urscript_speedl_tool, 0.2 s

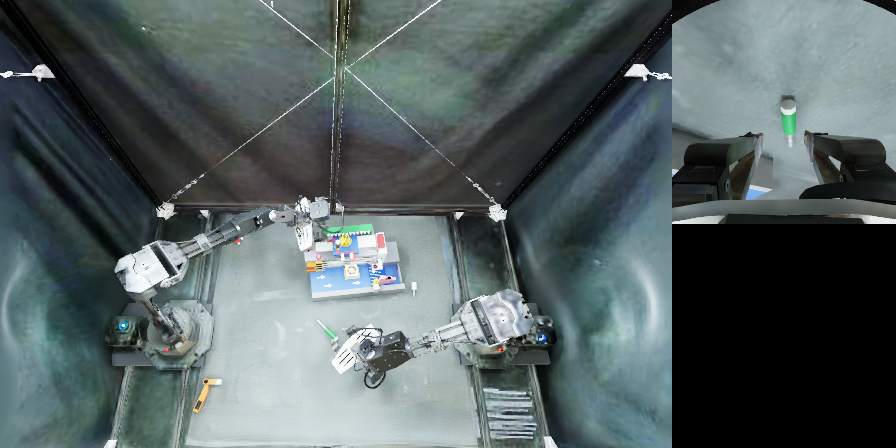R 45 1164 189, -36 86 37, -74 -1 -67, 35. L 5 1036 471, 72 69 9, -12 0 99, 28. Camera 1219, 3 90 43, 100 -3 0

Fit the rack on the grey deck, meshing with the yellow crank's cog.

speedl(in_tool([0.007, -0.002, 0.004, 0.02, 0.03, -0.01]), a=5) # right
rq_move(107) # right
speedl(in_tool([0.000, 0.000, 0.000, 0.00, 0.00, 0.00]), a=5) # left
rq_move(255) # left
